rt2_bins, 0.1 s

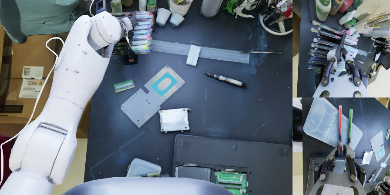R 195 -32 61, 21 48 -85, 91 22 34, 16. L 683 59 137, 55 -30 -78, 21 -85 48, 0. Camera 185 -5 1017, 28 1 -96, 4 -100 0

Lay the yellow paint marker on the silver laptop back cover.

0 128 129 135 129 128 128 209 128 128 128 128 128 128 255
